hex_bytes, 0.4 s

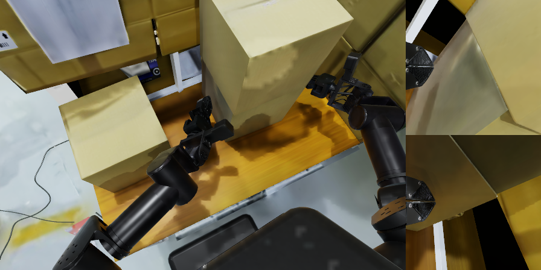R 308 724 539, -75 26 61, 66 37 65, 0. L 11 721 418, 17 30 94, 64 69 -34, 0. Camera 896, 0 93 37, 100 0 0

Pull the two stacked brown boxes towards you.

7AA6E187F86F7EC849FFF8FE89886A7B48B2818FFF
